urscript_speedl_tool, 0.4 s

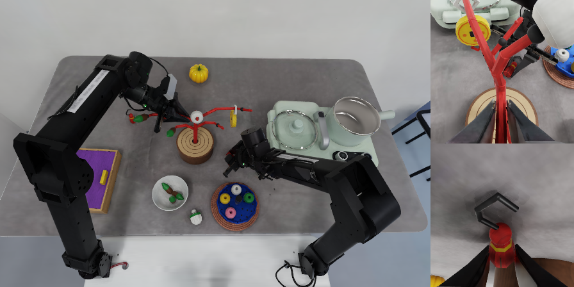R 80 751 351, -41 80 44, -65 8 -76, 22. L -64 573 384, 77 64 -8, -10 0 -100, 8. Camera 770, 4 89 46, 100 -4 0

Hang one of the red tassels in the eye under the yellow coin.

speedl(in_tool([-0.011, 0.009, -0.091, 0.05, -0.02, -0.14]), a=5) # right
rq_move(224) # right
speedl(in_tool([0.000, 0.000, 0.000, 0.01, 0.00, -0.01]), a=5) # left
rq_move(255) # left
